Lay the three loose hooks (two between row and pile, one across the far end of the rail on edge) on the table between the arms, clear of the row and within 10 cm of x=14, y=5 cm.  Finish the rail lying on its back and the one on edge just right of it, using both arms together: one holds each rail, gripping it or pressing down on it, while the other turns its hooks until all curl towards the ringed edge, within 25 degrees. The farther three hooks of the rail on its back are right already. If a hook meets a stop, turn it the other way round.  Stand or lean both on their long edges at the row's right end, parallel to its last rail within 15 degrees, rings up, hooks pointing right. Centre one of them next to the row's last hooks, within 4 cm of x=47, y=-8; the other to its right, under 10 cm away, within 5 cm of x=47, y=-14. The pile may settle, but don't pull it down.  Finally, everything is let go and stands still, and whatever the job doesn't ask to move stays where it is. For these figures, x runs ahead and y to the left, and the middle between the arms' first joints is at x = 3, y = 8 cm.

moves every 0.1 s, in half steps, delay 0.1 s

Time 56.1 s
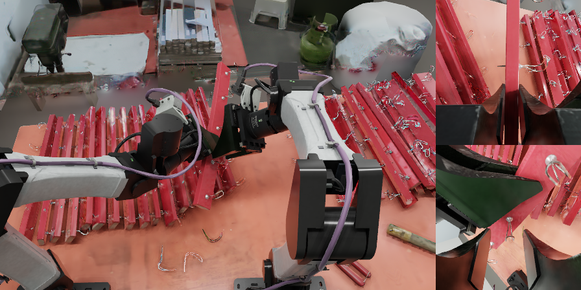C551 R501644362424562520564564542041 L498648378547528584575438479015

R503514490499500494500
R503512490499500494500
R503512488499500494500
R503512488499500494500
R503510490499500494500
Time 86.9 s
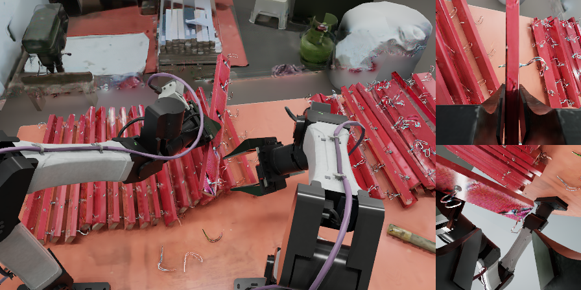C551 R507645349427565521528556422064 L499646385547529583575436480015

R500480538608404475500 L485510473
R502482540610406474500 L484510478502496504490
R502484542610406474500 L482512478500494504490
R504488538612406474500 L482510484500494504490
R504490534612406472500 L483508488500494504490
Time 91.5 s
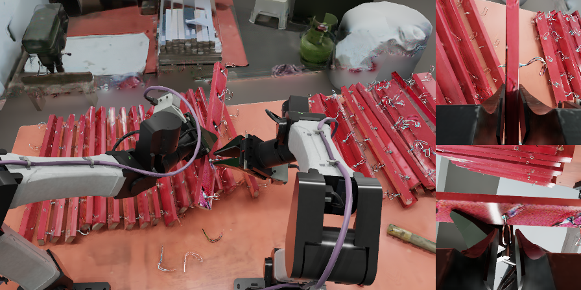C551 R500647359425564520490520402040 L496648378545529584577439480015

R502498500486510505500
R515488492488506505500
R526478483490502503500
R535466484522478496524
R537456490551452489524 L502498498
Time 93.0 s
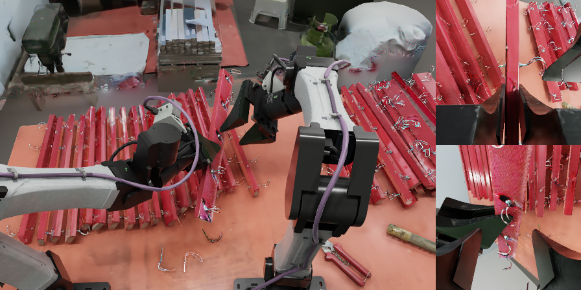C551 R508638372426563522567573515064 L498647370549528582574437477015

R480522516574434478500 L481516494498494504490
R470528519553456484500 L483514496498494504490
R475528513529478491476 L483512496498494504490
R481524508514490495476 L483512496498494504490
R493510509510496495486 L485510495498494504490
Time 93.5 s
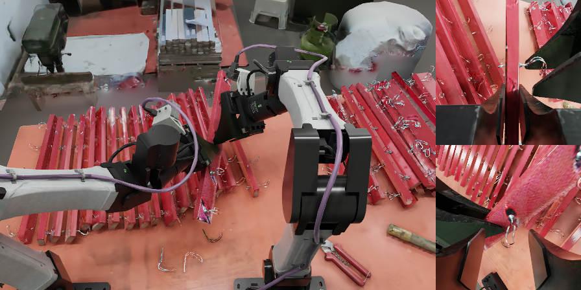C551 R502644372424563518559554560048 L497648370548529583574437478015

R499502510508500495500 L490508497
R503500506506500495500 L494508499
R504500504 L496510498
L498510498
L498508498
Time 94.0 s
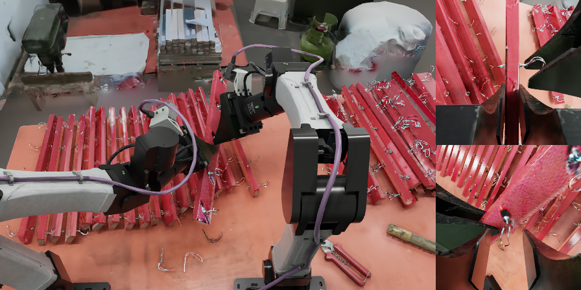C551 R501644373425563519559552562040 L496648370546529584575438480015

L500506498
L500504498
hold
hold
hold
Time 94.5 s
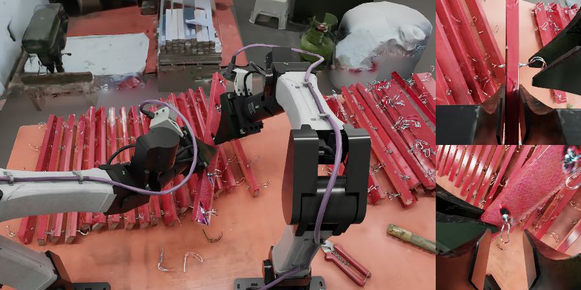C551 R502644374426564519560551562040 L495649369546530584576438481015

hold
R498498500502498502469
R498498498502498502469
R498498498502498502482
hold
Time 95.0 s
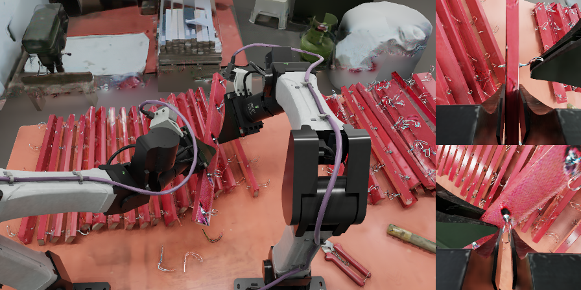C551 R502644373425564519559550563009 L495649369546530584576438481015

R500500500490508505500
R500498500479516508500
R500498500451540515500
R498498500426560522500
R496498498405576530500
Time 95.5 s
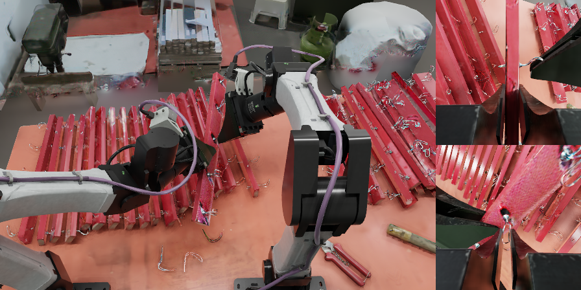C551 R502644373426564520563556554009 L495649369546530584576438480015

R496502500391586534500 L502504500
R494504503381592537500 L500506500
R494506503377594539500 L500506502
R492504503377596539500 L498506502
R492504505378596541500 L500506502
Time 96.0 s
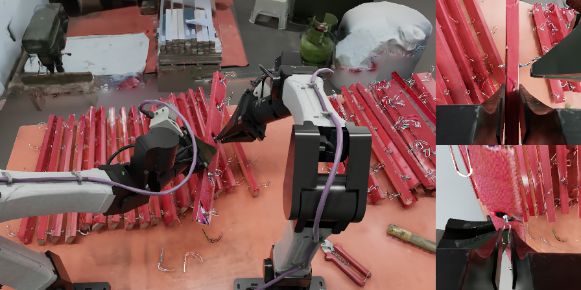C551 R502643373427564522561576480009 L496648369546529584576438480015

R494504505376596541500 L500504502
R495500507378596541500
R497496506382594541500 L502498502
R499492508387592538500 L504494502
R499490508409576530500 L506492503
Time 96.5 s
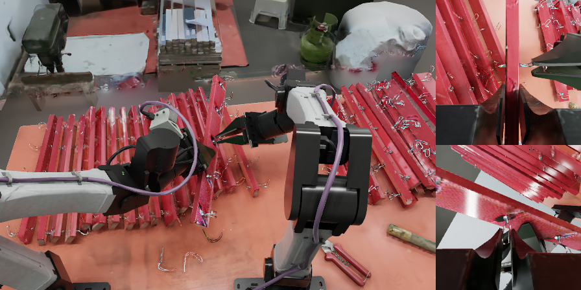C551 R501645372426565519510538408009 L495650368546532583577439481015

R499490508428560526500 L506490503
R501490508454540519531 L506492503
R501492508469526513531 L504494502
R501494506481514510519 L504496502
R500494502487510509500
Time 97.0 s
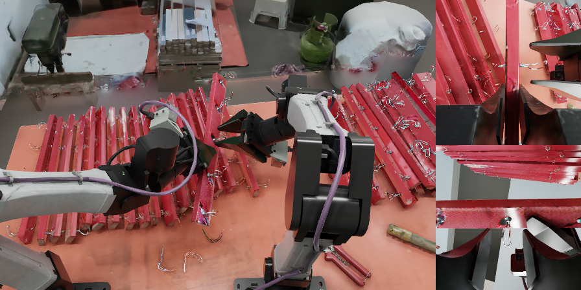C551 R501645373426564520485513402040 L495649369546530584576438481015

R515482492489506507500
R530472483489502507500
R541460484514482501524 L500500500
R545448489540462494524 L500500498
R528454513563442487515 L496502484
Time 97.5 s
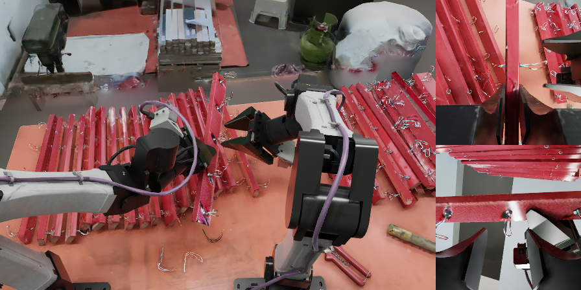C551 R507640373426564522488520403064 L495649369546530584576438480015

R513472531573428482500 L495504474
R503486546576422480500 L494508458
R500486554578420478500 L489510449
R494490543582418477500 L484500459
R495494531584418475500 L481492474502494496490
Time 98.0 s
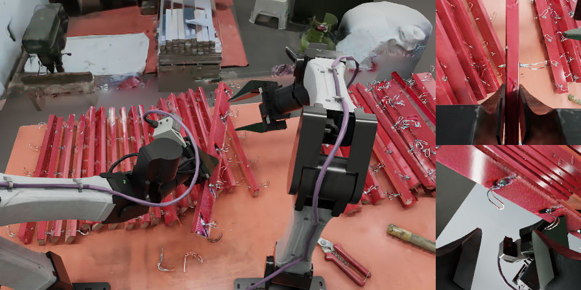C551 R510633385426563524533564431064 L497652362549531581576439478015

R491510513580424478500 L479490488502492496490
R489520507574428478500 L479496494500492498490
R475536509553446484500 L481496496500492498490
R465542516535464490500 L483496496500494498490
R468542517515480494476 L483496496500494500490
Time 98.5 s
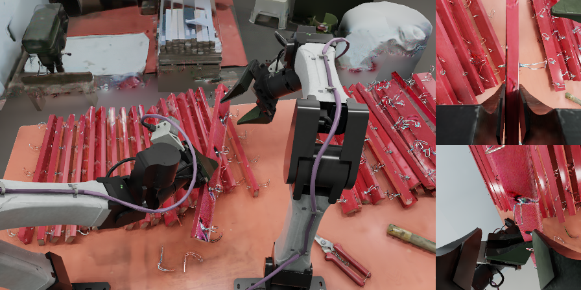C551 R506634386425563522560578481064 L497651361549531582575438479015

R475546513502490498476 L483496496500494500490
R487536509498496498486 L485498495
R495532509 L487506495
R499528508 L492512497
R499524508494500499500 L496512498
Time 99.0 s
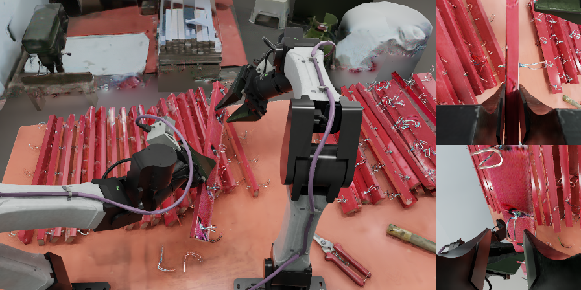C551 R503637387425562521561578486040 L495649361547529583575437480015

R499524506494500499500 L498506498
R498524504492500499500
R500520502494500499500
R500512502
R502504500
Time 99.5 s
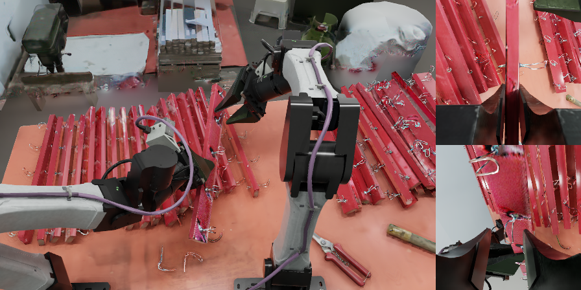C551 R503640388425563520561578484040 L495651360546531583576438481015

hold
hold
R502500500498500498468
R502502500498500498468
R502500500498500498482
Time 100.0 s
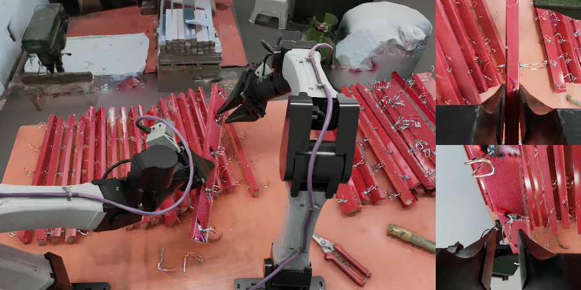C551 R503640388425563520561577484019 L495651360546531583576438481015

hold
R502496500488508503500
R502498502481516506500
R503498506455538513500
R507498505434558519500 L502496500
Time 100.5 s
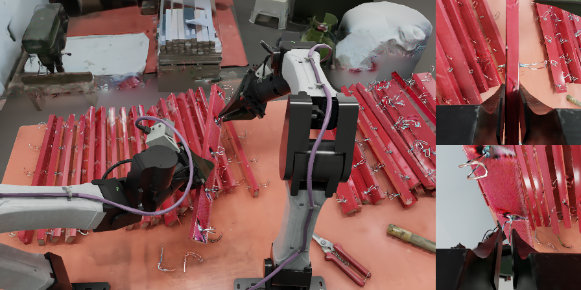C551 R503641388425564519560577478011 L494651360546531583576438481015

R507500505412574523500 L504496500
R506502503402582528500 L504498500
R506500503398586529500 L504496500
R508500501397590531500 L506494501
R508492501400588529500 L506490503
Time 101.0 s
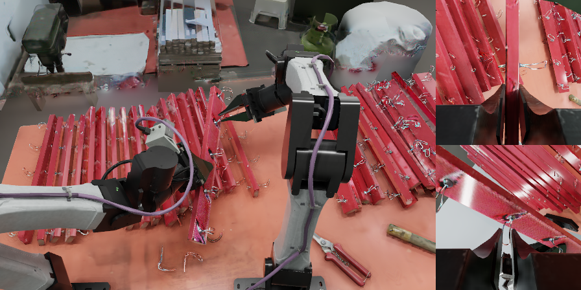C551 R503644388425564516523549416011 L494652360545533583577439482015

R510486501404588526500 L508484503503502494490
R508480501426572520500 L509482505505500493490
R508478501443558516500 L509482505505500493490
R506478503467536512530 L507482505505500493490
R506480503485522506530 L507484505504500496490
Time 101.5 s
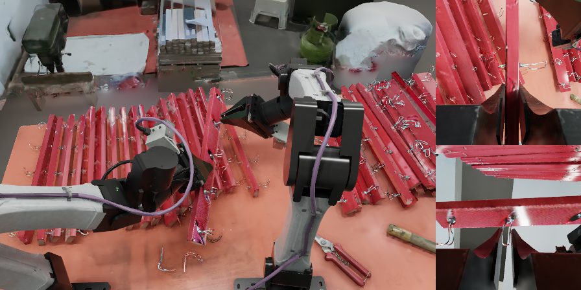C551 R504645388425564516482503402021 L494651360546531583576438481015

R506480501494512505519 L502496502
R506480497500508502500 L498508498
R519468488500506502500 L496512498497500506490
R532456479498504502500 L496512498497500506490
R542446478506496499524 L496512496497500506490
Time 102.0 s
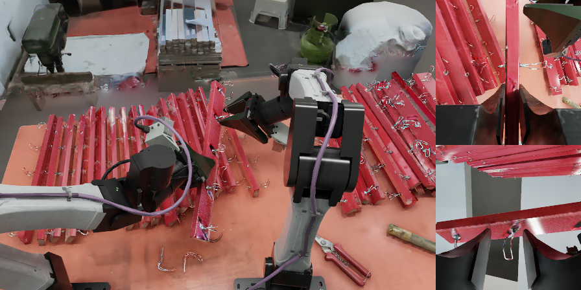C551 R506644389425564517477499403040 L495649361547528584574436480015

R546434481516488498524 L495512494497500506490
R528436503528480497514 L494514485499500506490
R512450519532474495500 L493512475
R500468534528472495500 L492512463
R499476544526472497500 L482516460
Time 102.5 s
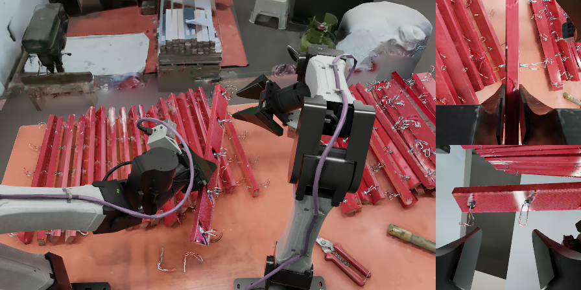C551 R513635392427564522485515402064 L497649357550529582574436478015

R496480535528470497500 L474524466498492504490
R492482523528470495500 L475526474496492504490
R485490508528472495500 L475526489496490504490
R478498504528472495500 L474526497496490504490
R466512504520478498500 L474526499496490504490
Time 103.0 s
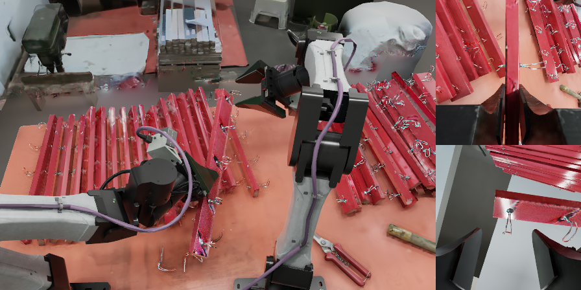C551 R512634399426564522500532405064 L497649352550528582574437476015

R459524510516484500500 L476526499496490504490
R463526512510490501476 L476526499496490504490
R470528505502496502476 L476526499496492504490
R483516506500498502486 L480520500496492502490
R492508505 L488510501
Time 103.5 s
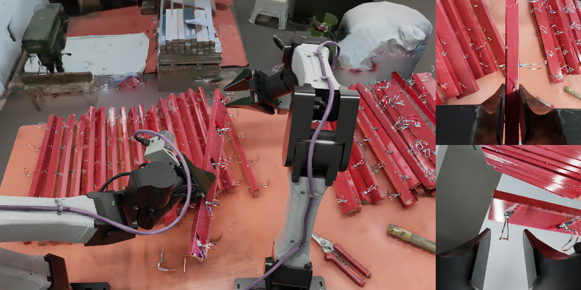C551 R506637399425564519507536407041 L495651352548529583575438478015

R496502504 L494502501
R496504502
R496504502
R496504502
R496504500
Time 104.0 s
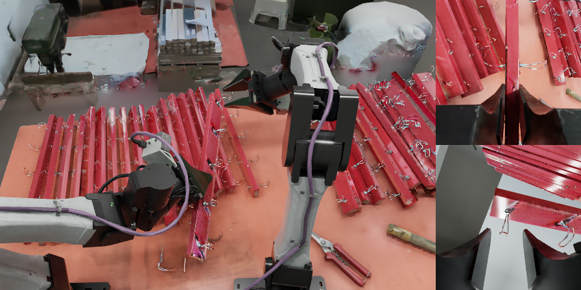C551 R506638399426564520507537407040 L494652352546530584576438481015

R496504500
R498504500
hold
hold
hold
hold
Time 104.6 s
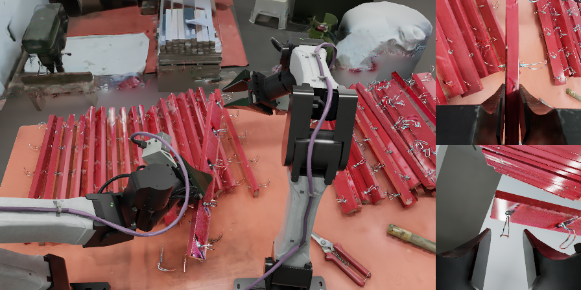C551 R505638400425564519507536407040 L494652352546530584576438481015

hold
R500498502500500502469
R500498504498500500469
R498498504498500500481
R500496504
R500492502512490497500 L502496502
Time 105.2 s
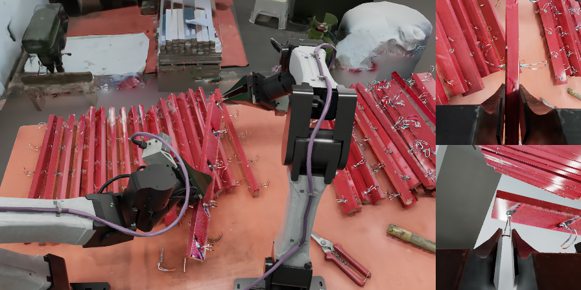C551 R505639400425563519507535407011 L493653352546531583576438481015

R500492502523480494500 L504496502
R500490500555454484500 L502496502
R500488498582434477500 L504494502
R500488498606414473500 L504494502
R502488496617404470500 L504494502
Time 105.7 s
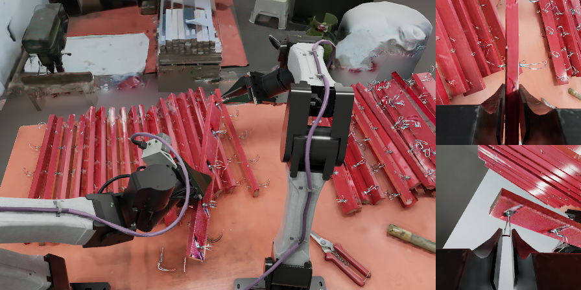C551 R505639400424563518527555421011 L493653352545531584577439481015

R502490496625398467500 L504494502
R504492496627396467500 L506496499
R506494495629396464500 L506496499
R506496495629396464500 L504496500
R508498497631394462500 L504496500
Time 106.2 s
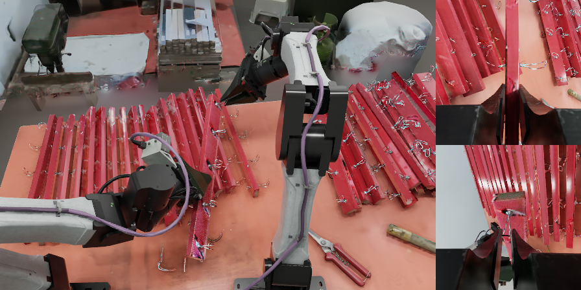C551 R504639400424562518565575511011 L493653352545531584577439482015

R510490499635394462500 L504492502
R512484499637394462500 L506488503
R514482499639396461500 L508488501
R514482499635398462500 L506488503
R512482501631400464500 L506488503
